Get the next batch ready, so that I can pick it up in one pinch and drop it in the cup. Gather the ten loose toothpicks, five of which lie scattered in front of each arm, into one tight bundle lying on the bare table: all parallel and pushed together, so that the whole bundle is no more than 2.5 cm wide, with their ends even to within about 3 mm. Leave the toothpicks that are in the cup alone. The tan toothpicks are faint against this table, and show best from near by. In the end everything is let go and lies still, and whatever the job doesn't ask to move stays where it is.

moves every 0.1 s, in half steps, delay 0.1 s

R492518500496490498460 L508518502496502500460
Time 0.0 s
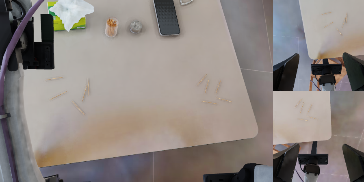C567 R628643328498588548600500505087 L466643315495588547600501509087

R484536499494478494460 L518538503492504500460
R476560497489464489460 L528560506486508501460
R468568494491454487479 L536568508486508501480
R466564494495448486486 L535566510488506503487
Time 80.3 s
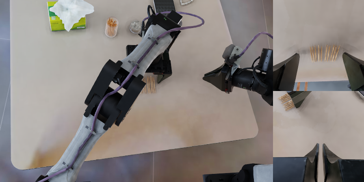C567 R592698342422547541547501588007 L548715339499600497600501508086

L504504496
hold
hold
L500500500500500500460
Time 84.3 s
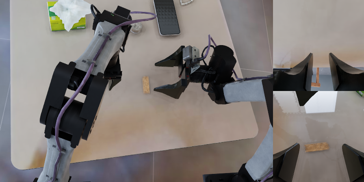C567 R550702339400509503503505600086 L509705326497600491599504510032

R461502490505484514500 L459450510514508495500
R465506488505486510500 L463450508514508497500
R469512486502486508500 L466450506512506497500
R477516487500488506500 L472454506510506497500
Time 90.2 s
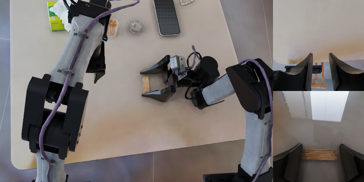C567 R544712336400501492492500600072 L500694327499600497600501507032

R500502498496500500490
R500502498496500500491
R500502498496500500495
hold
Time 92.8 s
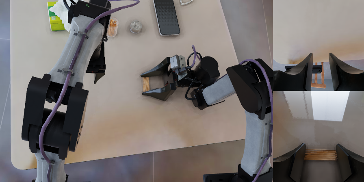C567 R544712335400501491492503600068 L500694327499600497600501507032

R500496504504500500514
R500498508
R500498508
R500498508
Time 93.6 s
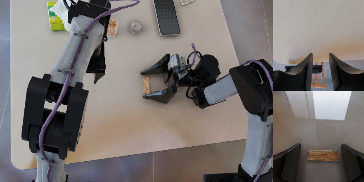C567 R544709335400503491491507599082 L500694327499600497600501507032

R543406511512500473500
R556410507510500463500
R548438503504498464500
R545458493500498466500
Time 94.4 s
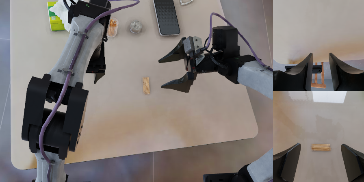C567 R554692335404526491492506600082 L500694327499600497600501507032

R497486512510498501500
R495482516514498503500
R495480516512498505500
R495484512510500505500
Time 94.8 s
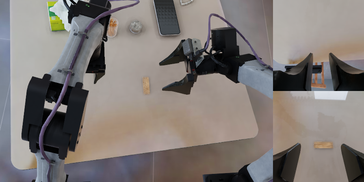C567 R554691336404527491492504600082 L500694327499600497600501507032

R498490508506500504500
R498490506506500504500
R498492504
R498492502
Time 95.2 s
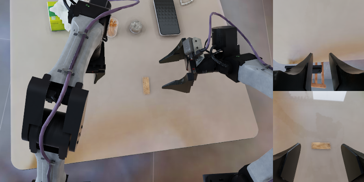C567 R554691337404527492492502600082 L500694327499600497600501507032

R500494500
R500496496
R500500496
R500502494
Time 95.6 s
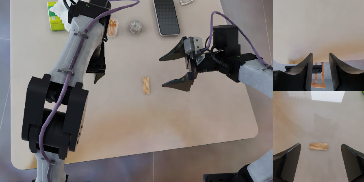C567 R554690337404526493492499600082 L500694327499600497600501507032

R500504494
R500504494
R500504494
R500504494
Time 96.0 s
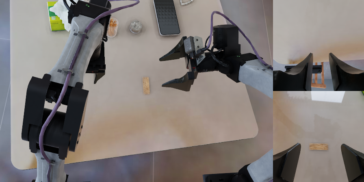C567 R554689337404526492492500600082 L500694327499600497600501507032

R500504494
R500504496
hold
hold
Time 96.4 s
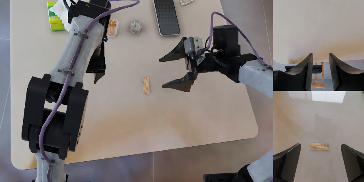C567 R554690337404526492492501600082 L500694327499600497600501507032

hold
hold
hold
hold
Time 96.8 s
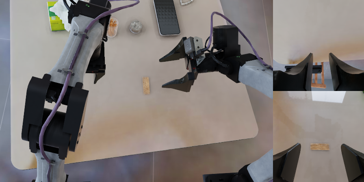C567 R554690337404526492492501600082 L500694327499600497600501507032

hold
hold
hold
hold
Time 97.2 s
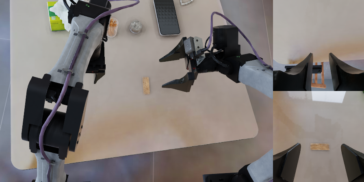C567 R554690337404526492492501600082 L500694327499600497600501507032

hold
hold
hold
hold
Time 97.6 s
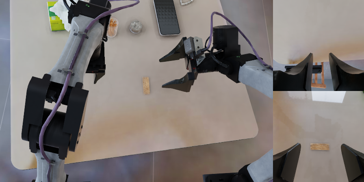C567 R554690337404526492492501600082 L500694327499600497600501507032

done
